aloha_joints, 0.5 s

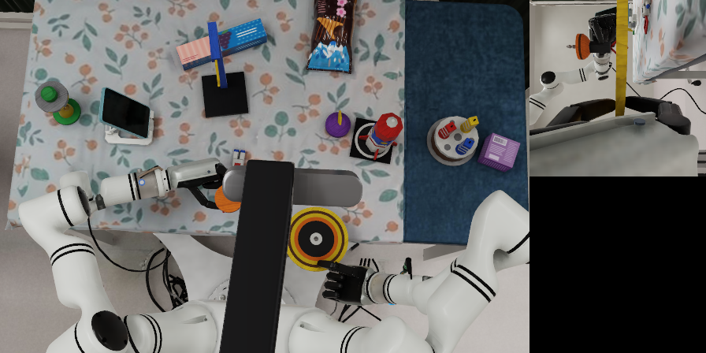R joints 57 -68 -29 -128 -64 30 120, 166 -125 70, 40 92 2, 0 2 -100, 6, tips -4 87 126, -2 118 132, -12 91 82, -30 90 78, -49 95 76. L joints -55 -99 33 -50 99 87 -85, 276 64 111, -70 -71 0, 71 -70 0, 19, tips 15 76 132, 18 119 138, 22 87 83, 39 88 76, 57 95 71. Camera 70 -19 1449, 20 1 -98, 5 -100 0
[-0.962, -1.733, 0.576, -0.874, 1.729, 1.522, -1.478, 0.18, 0.015, 0.076, 0.132, 0.018, 0.119, 0.138, 0.022, 0.087, 0.083, 0.039, 0.088, 0.076, 0.057, 0.095, 0.071, 0.989, -1.194, -0.499, -2.226, -1.113, 0.524, 2.099, 0.06, -0.004, 0.087, 0.126, -0.002, 0.118, 0.132, -0.012, 0.091, 0.082, -0.030, 0.090, 0.078, -0.049, 0.095, 0.076]

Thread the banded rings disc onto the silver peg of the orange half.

[-0.962, -1.733, 0.576, -0.874, 1.729, 1.522, -1.478, 0.00, 0.015, 0.075, 0.132, 0.018, 0.119, 0.138, 0.022, 0.087, 0.083, 0.039, 0.088, 0.076, 0.057, 0.095, 0.071, 1.216, -0.878, -0.464, -2.231, -1.949, 0.364, 2.921, 0.00, -0.004, 0.087, 0.126, -0.002, 0.118, 0.132, -0.012, 0.091, 0.082, -0.030, 0.090, 0.078, -0.049, 0.095, 0.076]
